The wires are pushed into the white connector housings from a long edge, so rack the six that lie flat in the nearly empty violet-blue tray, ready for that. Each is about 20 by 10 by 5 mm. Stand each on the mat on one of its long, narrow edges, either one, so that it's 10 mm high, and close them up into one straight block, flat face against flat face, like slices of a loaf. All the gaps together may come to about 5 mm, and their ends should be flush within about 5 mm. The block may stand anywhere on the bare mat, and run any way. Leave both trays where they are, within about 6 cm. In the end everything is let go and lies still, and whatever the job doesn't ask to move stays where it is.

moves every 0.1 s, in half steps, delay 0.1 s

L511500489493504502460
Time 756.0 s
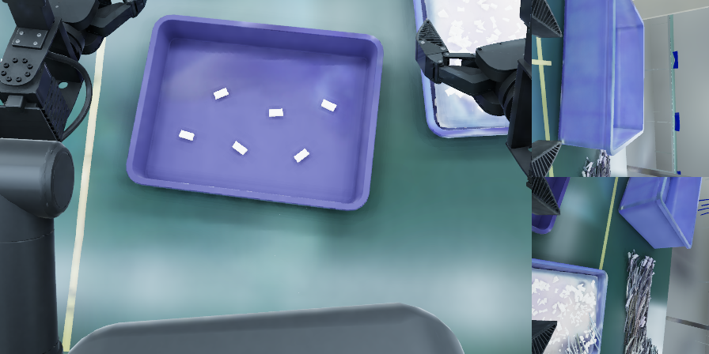C577 R550662336489558581599499515108e574654219 L440663366514528595599502485108e426658223

L522502474485508506460
L551498448473516512460e456490521
L571500426461524515460e453484544
L583502413458528518463
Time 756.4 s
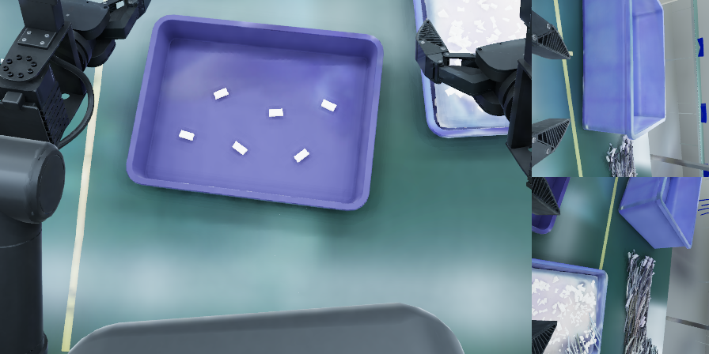C577 R550662336489558581599499515108e574654219 L447666358519545587597504477066e421657226

L590506408456526517473
L587520411454522517486
L575536407446522524495e428424631
L577558388433524531500e438408647
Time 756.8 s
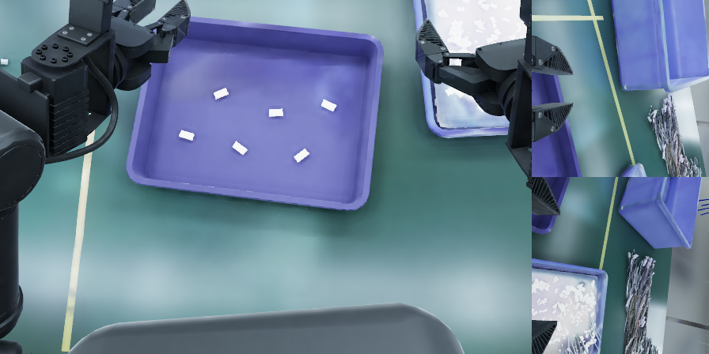C577 R550662336489558581599499515108e574654219 L462669344526565571593503463034e416653239

L580568372420528537500e445388665
L566586366409528548500e464370680
L546606366399526558500e491350693
L517622381396524568500e530342696
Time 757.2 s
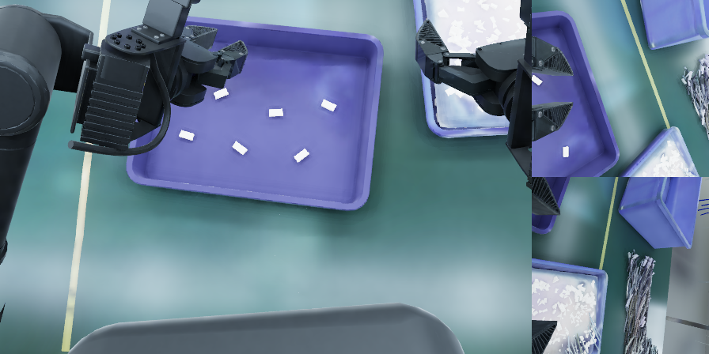C577 R550662336489558581599499515108e574654219 L483678330530584546585498447033e414641257

L484628404399520578500e580342684
L452604445422512571500e591364644
L444566487451508556500e588394599
L462522516485502529500e547446544
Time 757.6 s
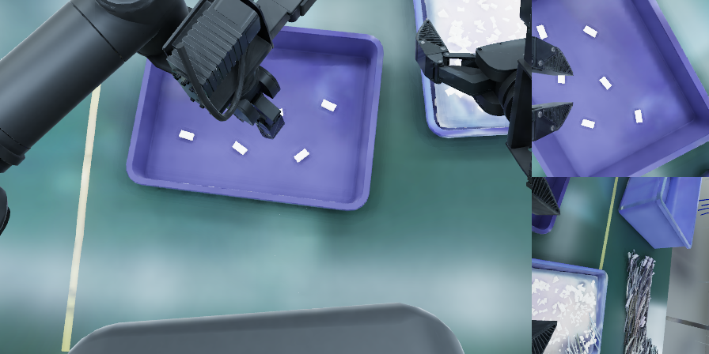C577 R550662336489558581599499515108e574654219 L484696315505600499579496438033e421625278

L490502510499500507500
hold
hold
hold
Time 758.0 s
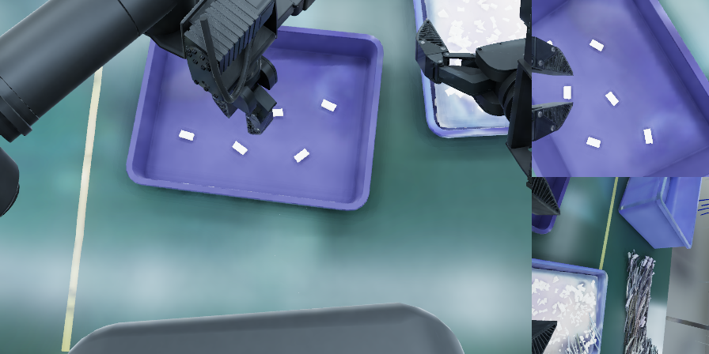C577 R550662336489558581599499515108e574654219 L481697317497600496578500438033e426620282

hold
L494518488
L490536477
L491550470
L494552475e488506493
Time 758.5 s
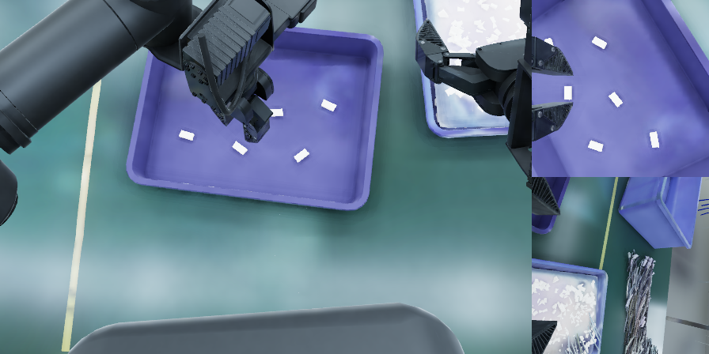C577 R550662336489558581599499515108e574654219 L480702315496600497579501438033e425622281

L498540486e489490504
L493522499
L497508500
hold
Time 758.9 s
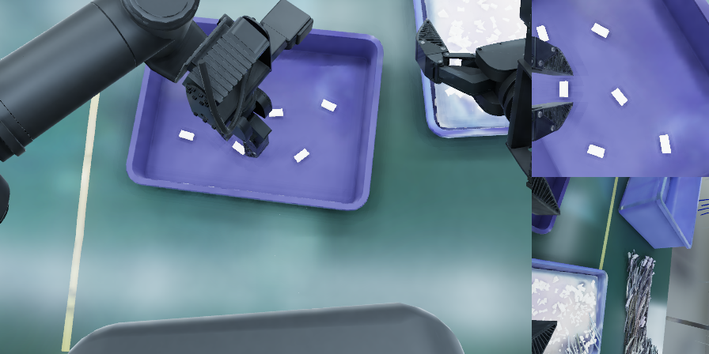C577 R550662336489558581599499515108e574654219 L479709312497600496579500438033e423623280

hold
hold
L502508501
L502512501
L503508500
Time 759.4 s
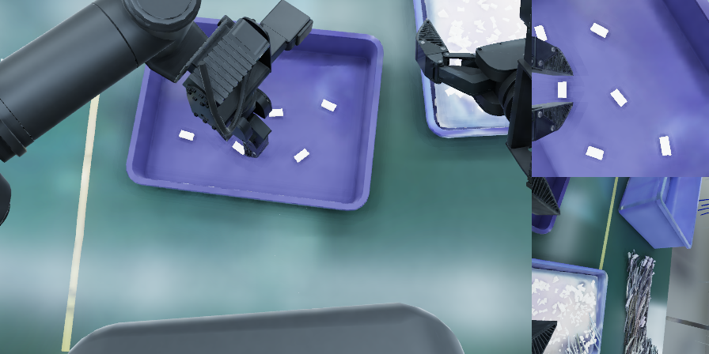C577 R550662336489558581599499515108e574654219 L479710312497600496579500438033e423623280

L504508501e503482512
L505512504e505478514
L495506509
L495502504
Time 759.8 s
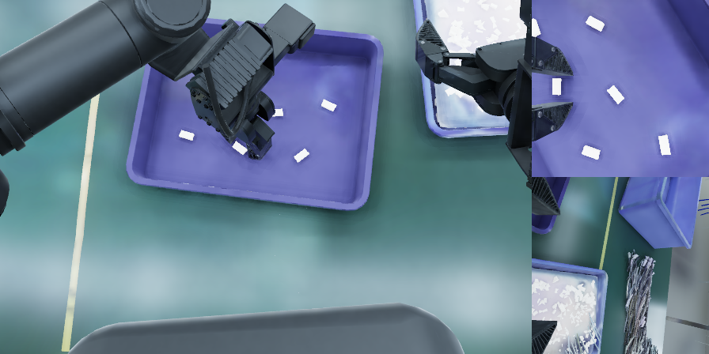C577 R550662336489558581599499515108e574654219 L480712312497600496579500438033e424621281

L500502500
L498504499
L497506498e497484508
L498506496e497482510
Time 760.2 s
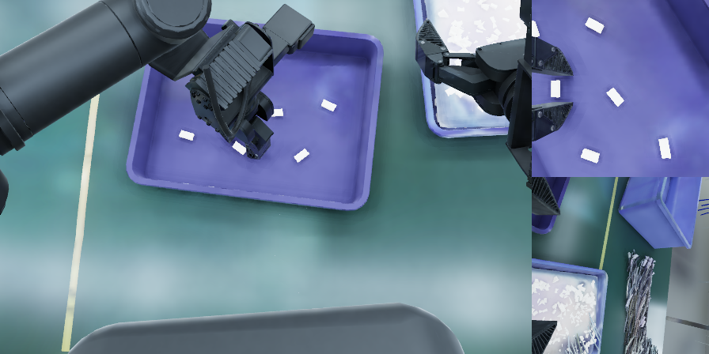C577 R550662336489558581599499515108e574654219 L480712313497600496579500438034e424621281

L500500500
hold
L500498500
hold
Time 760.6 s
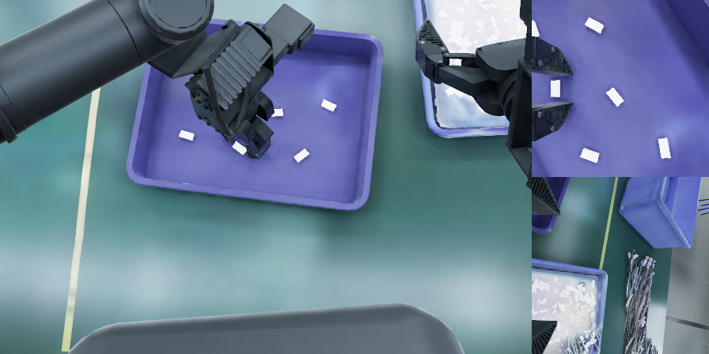C577 R550662336489558581599499515108e574654219 L480712313497600496579500438034e423618283

hold
hold
hold
L500500500500500500466
L500500500501500498466
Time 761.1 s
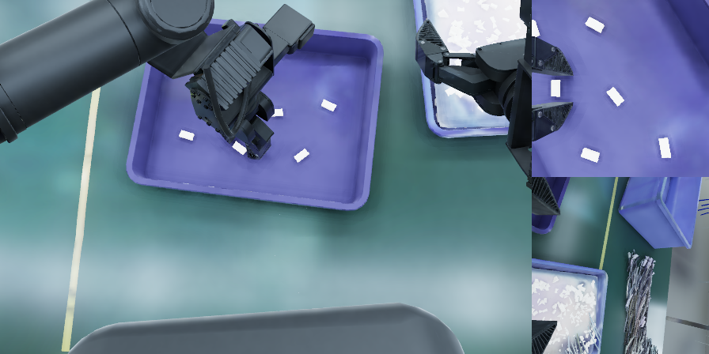C577 R550662336489558581599499515108e574654219 L480712313497600496579500438029e423618283

L501500498501500498476
L500502497500500500481
L498502499500500500481
L500502500500500500481
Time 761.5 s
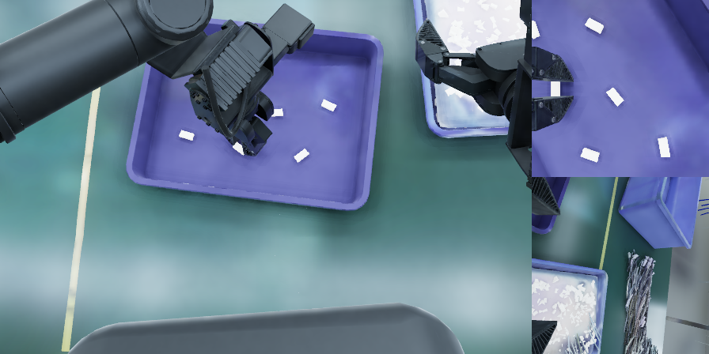C577 R550662336489558581599499515108e574654219 L480712313497600497579500438019e422618282

L496488502503498500490
L495476504
L476444517520492498490
L460416535535486497490
L432414546548480494490
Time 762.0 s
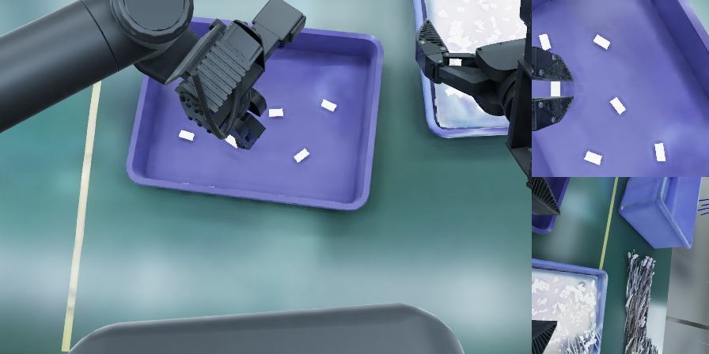C577 R550662336489558581599499515108e574654219 L476705315497600506581506442019e414617280

L417422554555478492490
L396448561555476487490
L391466565557478486490
L381486565555478485490
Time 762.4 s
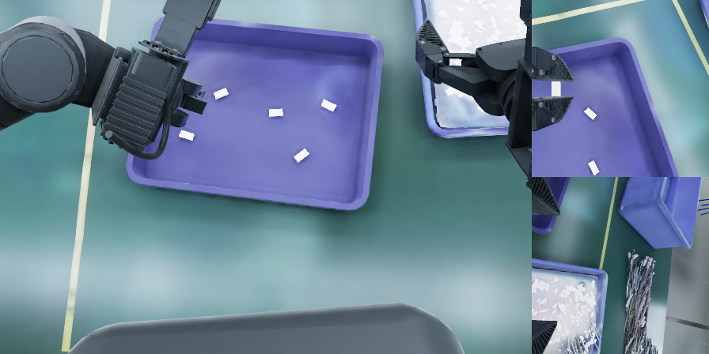C577 R550662336489558581599499515108e574654219 L458691329499590544590520462019e390615266

L385496563555480482490
L381516562553480481490
L382532560552482479490
L383558559550484478490
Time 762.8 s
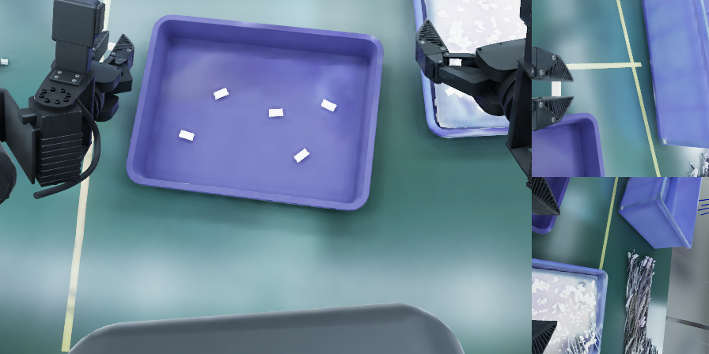C577 R550662336489558581599499515108e574654219 L435690345502563578597517484019e376615246

L386574558550486478490
L411576542542490479490
L430566531538492481490
L457540522524494488490
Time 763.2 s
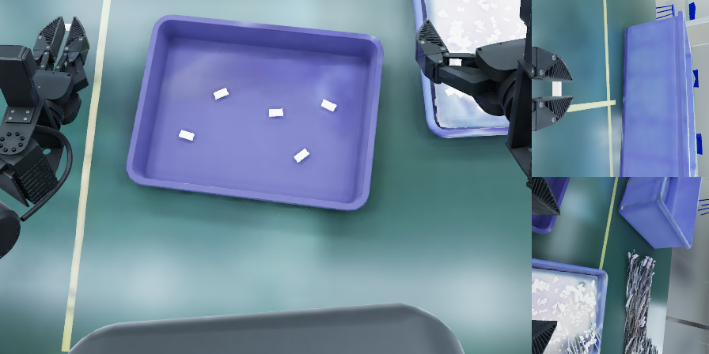C577 R550662336489558581599499515108e574654219 L416701357504531595600503495019e381627240

L474528510511496496490
L491504508506498499490e519520495
L496500502
L497498500
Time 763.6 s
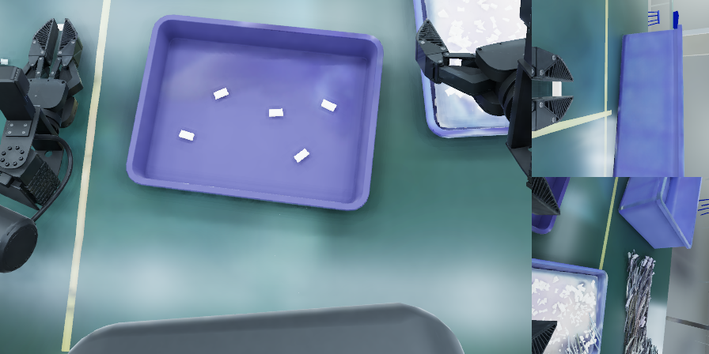C577 R550662336489558581599499515108e574654219 L411706359503524597600501497019e389637240

L500496503
L502496504
L500494503
L502496501
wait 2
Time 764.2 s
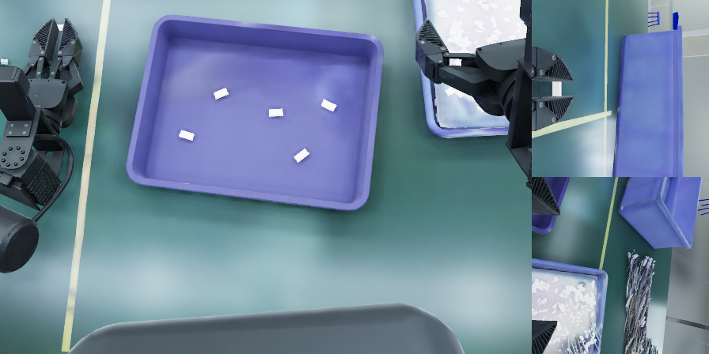C577 R550662336489558581599499515108e574654219 L412706359503523597600500497019e389637240

hold
L499502504
L500506510
L501508511
L501508511
L499510512
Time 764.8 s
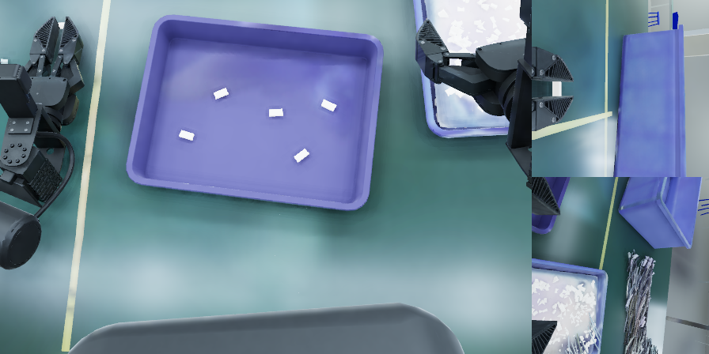C577 R550662336489558581599499515108e574654219 L411707361503523597600501497019e390638241

L500508513
L499506507
L500504503
L502506501
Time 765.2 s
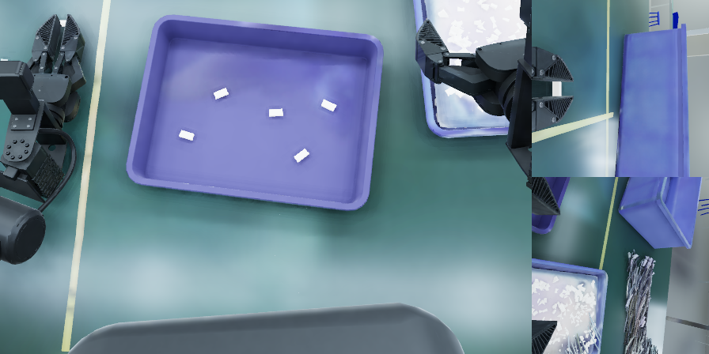C577 R550662336489558581599499515108e574654219 L411709362502523597600501497019e393639242

L502506501
L502506501
L500504500
L500504500
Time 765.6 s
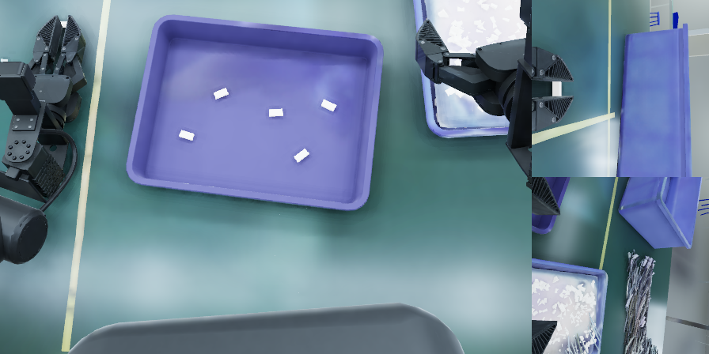C577 R550662336489558581599499515108e574654219 L411710363502523597600501497019e394640242

L500506500
L501508498
L501510498
L500500500
